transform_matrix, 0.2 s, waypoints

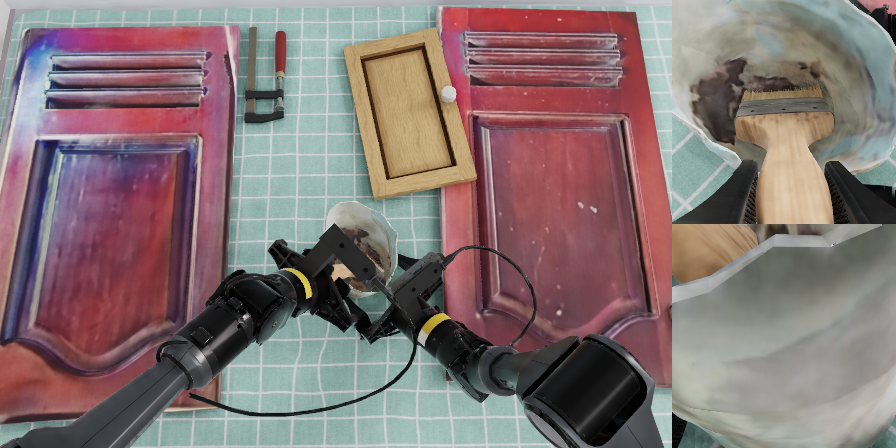R 318 -25 24, 69 56 -46, 63 -77 0, 96. L 298 33 130, 38 -41 -83, -74 -68 0, 28. Camera 87 34 933, 33 0 -94, 0 -100 0
right matrix: 0.353 0.634 0.688 0.318 0.294 -0.773 0.562 -0.025 0.888 0.003 -0.459 0.024; gripper: 0.096
left matrix: 0.563 -0.736 0.377 0.298 -0.610 -0.677 -0.412 0.033 0.558 0.002 -0.830 0.130; gripper: 0.028

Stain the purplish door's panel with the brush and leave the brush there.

right matrix: 0.355 0.634 0.688 0.318 0.291 -0.774 0.563 -0.025 0.889 0.000 -0.459 0.024; gripper: 0.092
left matrix: 0.553 -0.732 0.398 0.296 -0.598 -0.682 -0.421 0.035 0.580 -0.005 -0.815 0.141; gripper: 0.022
